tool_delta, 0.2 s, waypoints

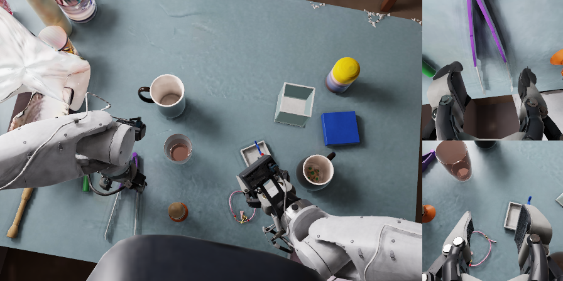R 85 903 148, -52 54 66, 79 1 61, 55. L -199 987 129, 0 98 -20, 96 -6 -26, 65. Camera 1039, 0 97 23, 100 0 0

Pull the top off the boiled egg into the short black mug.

R500471500512499492499 L491506496497514506501
